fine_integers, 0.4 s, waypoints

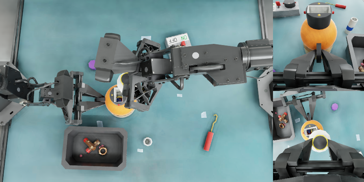R -7 44 214, 8 42 -90, 98 -19 0, 31. L -32 130 67, 0 -89 -45, -100 -2 4, 10. Camera -151 35 781, 20 -2 -98, 0 -100 2
-654,4400,21438,-21726,-17946,-4887,3131,-3215,13022,6725,15749,-15011,9298,969

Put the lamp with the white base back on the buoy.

-2443,7213,21767,-21827,-17709,-4958,0,-3211,13000,6725,15740,-15021,9286,0
